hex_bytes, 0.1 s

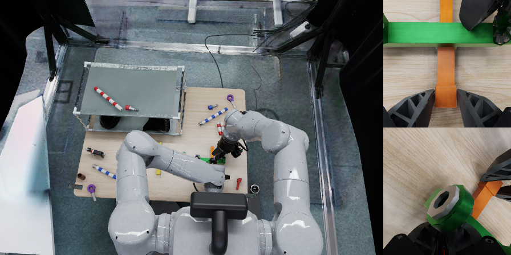R 121 1283 379, -26 90 -34, -73 -42 -54, 0. L 90 1287 295, 3 96 26, 100 -1 -7, 24. Camera 1304, 0 92 38, 100 0 0

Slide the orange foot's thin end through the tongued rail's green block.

800800800800800800FF57FC7FE7FC800800800DD6
